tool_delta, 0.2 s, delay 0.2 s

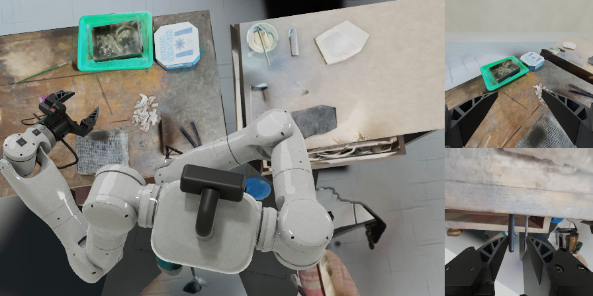R -140 1707 138, 0 100 -2, 98 1 21, 32. L -388 1509 369, 45 58 68, 84 -2 -53, 90. Camera 1691, 0 99 16, 100 0 0

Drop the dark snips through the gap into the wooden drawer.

R538504515499522508468
